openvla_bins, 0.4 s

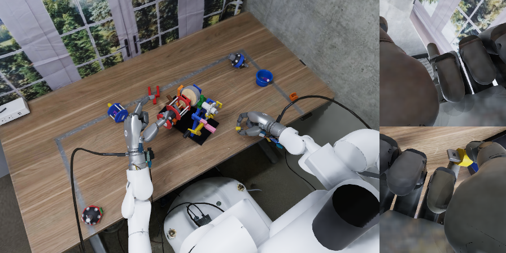R 208 9 1178, -55 41 73, -11 83 -55, 14, tips -54 -143 232, -54 -166 234, -24 -130 145, -1 -129 144, 15 -131 138. L -101 -66 929, 70 -62 36, -68 -73 7, 58, tips -62 135 223, -64 206 223, -26 152 124, -7 162 127, 13 158 114. Camera 1093, 0 -50 -87

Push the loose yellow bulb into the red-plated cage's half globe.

118 94 96 110 104 124 0 128 128 128 128 128 128 128 128 128 128 128 128 128 128 128 136 114 123 144 119 148 132 130 131 128 130 124 128 128 128 128 128 128 128 128 128 128
